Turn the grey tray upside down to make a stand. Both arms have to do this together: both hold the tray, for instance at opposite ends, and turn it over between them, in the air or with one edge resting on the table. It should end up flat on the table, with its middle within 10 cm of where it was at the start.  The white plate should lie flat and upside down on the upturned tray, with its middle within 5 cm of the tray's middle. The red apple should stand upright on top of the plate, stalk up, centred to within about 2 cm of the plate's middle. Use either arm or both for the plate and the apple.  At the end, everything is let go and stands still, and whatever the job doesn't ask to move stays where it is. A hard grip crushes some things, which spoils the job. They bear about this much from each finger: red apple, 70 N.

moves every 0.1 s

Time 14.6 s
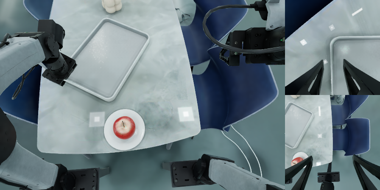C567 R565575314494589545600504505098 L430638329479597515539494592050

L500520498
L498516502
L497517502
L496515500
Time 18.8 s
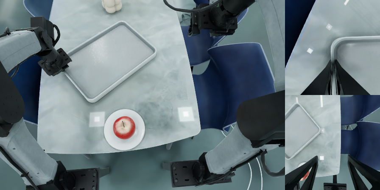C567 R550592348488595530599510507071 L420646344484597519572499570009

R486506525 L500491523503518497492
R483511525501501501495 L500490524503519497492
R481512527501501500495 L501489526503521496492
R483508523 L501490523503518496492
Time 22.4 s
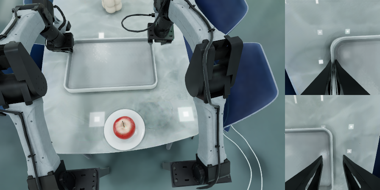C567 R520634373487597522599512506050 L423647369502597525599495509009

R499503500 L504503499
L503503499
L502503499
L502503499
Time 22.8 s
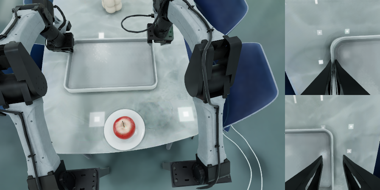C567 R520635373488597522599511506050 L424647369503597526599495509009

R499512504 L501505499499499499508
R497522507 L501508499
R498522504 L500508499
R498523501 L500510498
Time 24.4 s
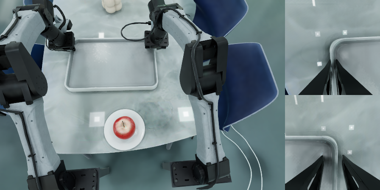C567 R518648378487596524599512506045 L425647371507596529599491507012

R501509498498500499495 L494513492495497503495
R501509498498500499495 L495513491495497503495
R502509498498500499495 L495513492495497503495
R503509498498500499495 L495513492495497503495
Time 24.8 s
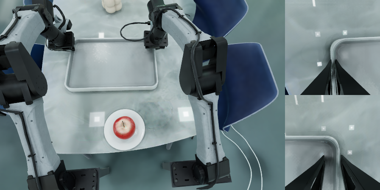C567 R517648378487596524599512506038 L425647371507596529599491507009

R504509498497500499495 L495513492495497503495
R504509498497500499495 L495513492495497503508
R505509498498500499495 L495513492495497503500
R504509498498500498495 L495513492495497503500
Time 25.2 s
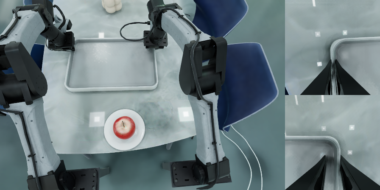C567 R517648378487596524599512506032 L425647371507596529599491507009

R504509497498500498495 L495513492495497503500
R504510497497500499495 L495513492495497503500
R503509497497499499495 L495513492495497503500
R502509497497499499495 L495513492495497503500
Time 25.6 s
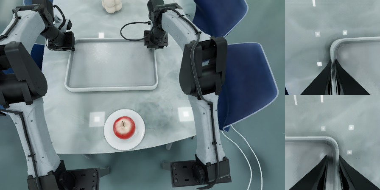C567 R518648378488596524599511505027 L425647371507596529599491507010

R501510497498499500495 L495513492495497503500
R501509497498499500495 L495513492495497503500
R501510496497499500495 L495513492495497503500
R500510496497499500495 L495513492495497503500
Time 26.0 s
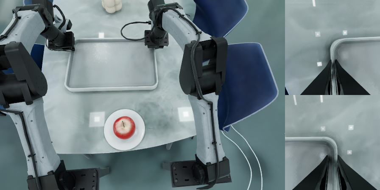C567 R518648378488596524599511505021 L425647371507596529599491507010

R500510496497499500495 L495513492495497503500
R499510496497499500495 L495513492495497503500
R499510496497498500495 L495513492495497503500
R498510496497498501495 L495513492495497503500
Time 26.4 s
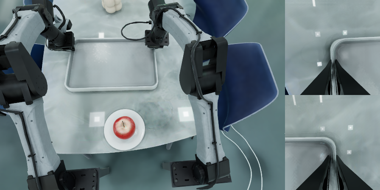C567 R519647379489596524599510505016 L425647371507596529599491507010

R498510496497498501495 L495513492495497503500
R498510495497498501495 L495513492495497503500
R497510495497498501495 L495513492495497503500
R496510495497498501495 L495513492495497503500
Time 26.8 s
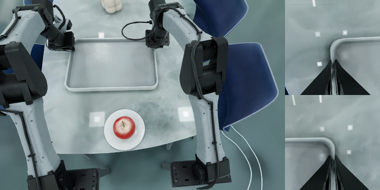C567 R520647379490596525599510504010 L425647371507596529599491507010

R496510495497498501495 L495513492495497503500
R495510495497498502495 L495513492495497503500
R495510494497498502495 L495513492495497503500
R495510494497498502495 L495513492495497503500
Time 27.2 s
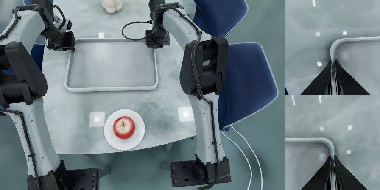C567 R520647379490596525599509504009 L425647371507596529599491507010

R495511494497498502508 L495513492495497503500
R495511494497498502500 L495513492495497503500
R495511494497498502500 L495513492495497503500
R495511494497498501500 L495513492495497503500
R495511494497498501500 L495513492495497503500
R495511494497498502500 L495513492495497503500
R495510494497498502500 L495513492495497503500
R495511494497498502500 L495513492495497503500
R491499497499498502500 L503500496497497503500
R487488499501498502500 L512488501499498503500
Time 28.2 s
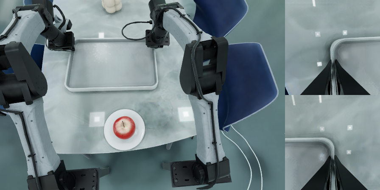C567 R520647379490596525599509504009 L425647371507596528599491507010

R486475501504498502500 L511476502503498504500
R485463502508498502500 L509464504507498504500
R482447503513497504500 L506449502511498503500
R480431502517497504500 L503434501516498503500
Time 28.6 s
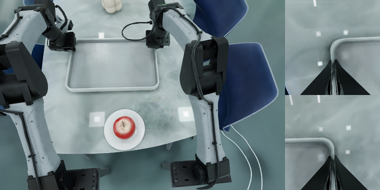C567 R521647378493596526600506504009 L426646371505596529599492507010

R478415501521496505500 L501417501520498503500
R477418502520496506500 L501421503519498503500
R478429502516496507500 L501432505515499502500
R476428499516495507500 L499434502516499502500
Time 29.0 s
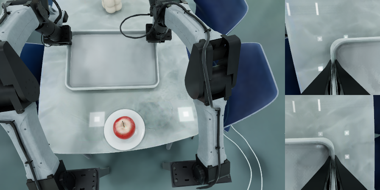C567 R521636379495593536600504504009 L426635371503592539600494507010

R473423494519495507500 L496428496519499502500
R473426494518494508500 L497430496518499502500
R475432496515495508500 L497434499515499501500
R475428494517494508500 L498430497517500501500
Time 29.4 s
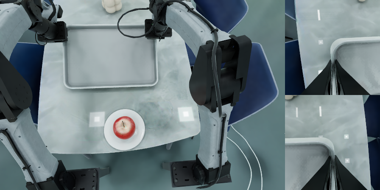C567 R519628379494589545600504505009 L425628370502589547600494507009

R476438493515494507500 L500441497515500501500
R476443493513494507500 L500444497513500501500
R477448495511494507500 L501449500512500501500
R479453496509495507500 L502454500511500501500
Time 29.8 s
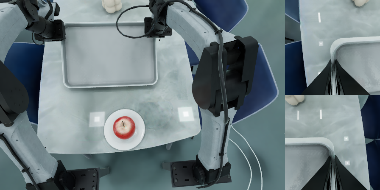C567 R519624378494587548600503506009 L424625369502587549600494507009

R479454496509495507500 L502455500511500500500
R478454496509495507500 L502455500510500500500
R480456496509495507500 L502457501510500500500
R482463497507495507500 L504464501508500500500
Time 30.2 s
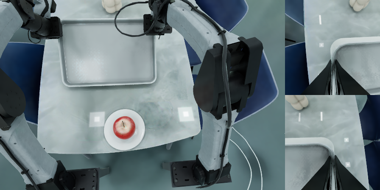C567 R517619378493585552600504506009 L423619369500585553600495507009

R484471497505495506500 L506472501507500500500
R485478497504495506500 L506479501505500499500
R485482497503495505500 L506485501503500499500
R485486497502496505500 L506489501
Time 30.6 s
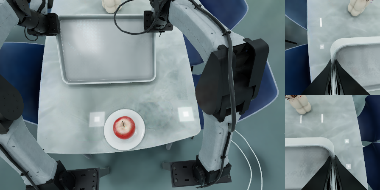C567 R517616378492584554600505507008 L423616369500583556600496507009

R485488497501496505500 L506491501
R486488497502496505500 L506491501
R485488497502496505490 L506491501502500499490
R485489497501496505491 L506491501
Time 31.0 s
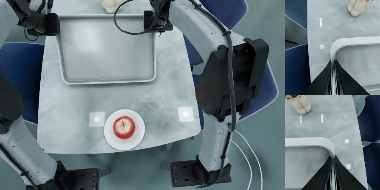C567 R517616378492584554600505507008 L423616369500583556600496507009

R486489497501496505492 L506491501
R485488497502495505492 L506491501
R485488497502496505492 L506491501
R485477500510495505492 L505478503510500499492
R484466503518495506492 L505466505518500500492
R484454503522495505492 L504455505523500500492
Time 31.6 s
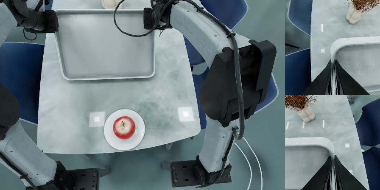C567 R516610381490576565599506508008 L422610371498575566600497507009

R485450499522495504492 L505453502523501499492
R486456498522495503492 L506462503522501498492
R487464498522495503492 L507471503522502498492
R486476498521495502492 L507483503521502498492
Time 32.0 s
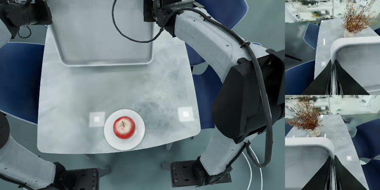C567 R515596383488553584599506510008 L421596374496551586600498506009

R486485497521495501492 L506491503520502498492
R485490497521495501492 L505496503520502498492
R485492497521495501492 L505497502520502499492
R484494498521495500492 L504500502520502498492
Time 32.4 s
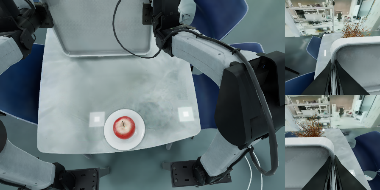C567 R515593385488528595599505511008 L420593377496525597600498505009

R484497499521495500492 L504502503520502499492
R483505501521495499492 L503509505520502499492
R482519503519495499492 L502523508518502499492
R481536505515495498492 L502541510514502498492
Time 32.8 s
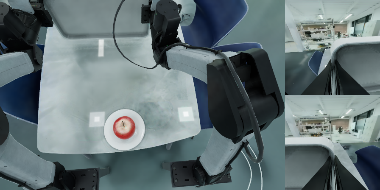C567 R514586386488494599599503512008 L419587378496491600600499504009

R481543506514495497492 L501547510513502498492
R482541504514495497492 L503544508513502498492
R484538503513495497492 L504539506512502499492
R485533502510495497492 L505535505509502499492
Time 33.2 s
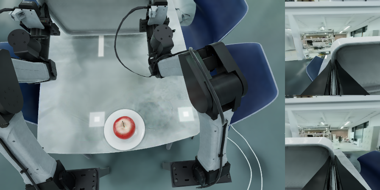C567 R513595386488474596599501512008 L418596379496471596600500504009

R485528502505495496492 L506529505504502499492
R485519502502495496492 L506521505
R485516502501495497492 L507515505
R485519502500495497492 L507517505
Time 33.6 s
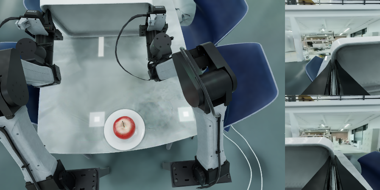C567 R513598386488470595599500512008 L418600379496468595600499504009

R485521502499495497492 L507519505
R485522503498495497492 L507520506498502499492
R485521503498495497492 L507519506497502499492
R485521503498495497492 L507519506497502499492
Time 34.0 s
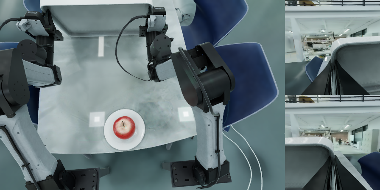C567 R513598386488469594599500512008 L418600379496466594600499504009

R485521503497495497492 L507519506497502499492
R485521503497495497492 L507519506497502499492
R485521503497495497492 L507519506497502499492
R485521503497495497492 L507519506497502499492
R485521503497495497492 L507519506497502499492
R485521503497495497492 L507519506497502499492
R484522500497495497514 L509520503496502499514
R483522497497495497505 L510521501495502499505
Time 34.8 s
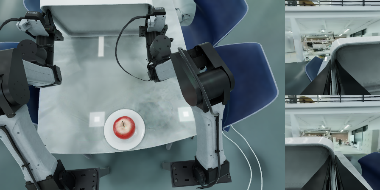C567 R512598385488468594599500513014 L418600379497466594600499503014

R481526486493496496509 L513524490492502500509
R484529477488497494500 L515527479489500500500
R483532470485497493500 L517528473485501501500
R485529468484497494500 L516526472484501501500
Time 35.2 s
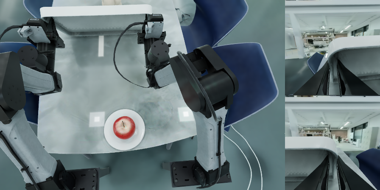C567 R511603378489477597599499511020 L419605372494476597600499506020

R480525470486490494507 L521522475486507502507
R476519472488484495507 L526518477488514503507
R472514472490478497522 L529515478489520502522
R469511471491474499519 L532513477490525501519
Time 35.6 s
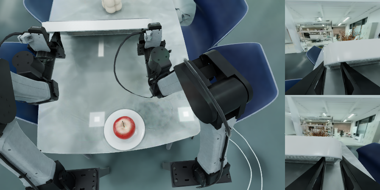C567 R509609370481492598598496519041 L422610364501489599600499499042

R469509468491471500532 L533512474491528500532
R470508467491469501523 L533511472492529499523
R474507465491467501533 L532510469492531499532
R477507464492466501522 L530510467492533499522
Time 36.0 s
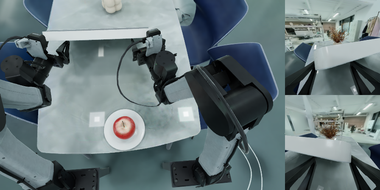C567 R504612361459501591591500541085 L427613356523498597597497477086

R482510466492468501517 L526513467491532499517
R488514468491470501507 L521516468491530499507
R489520467487474501500 L520522467488525498500
R489525466483478502500 L519527467485521497500
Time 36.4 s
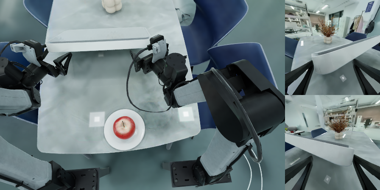C567 R504618354442511580581506558097 L428619348543510590590489458098

R488527467481483502500 L519529469484516498500
R487530468480487502500 L520531470483512497500
R487531470480488503500 L519532474485510497500
R486529474481489504500 L519530478486510498500
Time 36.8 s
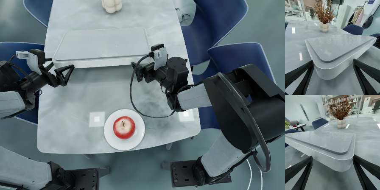C567 R505629347439529574580518558098 L429630340548529583588476458099

R485528477482490504500 L518530482487509498500
R484526479484490504500 L516527487489508498500
R483518483488489505500 L515518492494508498500
R482519484489489505500 L515520494494508497500
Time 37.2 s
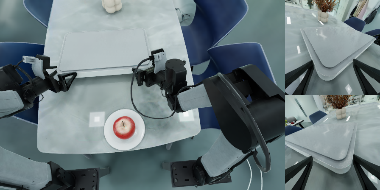C567 R506635345440538570580526554098 L430636337548539579587472460099

R482522485488489504500 L515523494492507496500
R482524485488489504500 L515525494492507495500
R482519487490489504500 L516521494493507495500
R482515490492490505500 L516517496495507495500
